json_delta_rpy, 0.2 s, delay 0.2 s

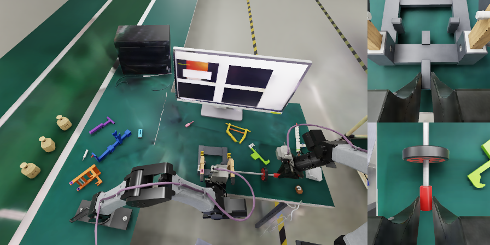R 274 -255 51, -10 69 -71, 99 8 -6, 16. L 211 16 26, 92 8 -39, 8 -100 -1, 12. Camera -141 80 869, 60 11 -79, 18 -98 0

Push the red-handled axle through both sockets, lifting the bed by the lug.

{"right": {"position": {"x": -0.3, "y": 0.2, "z": -0.4}, "grip": 0.00}, "left": {"grip": 0.00}}
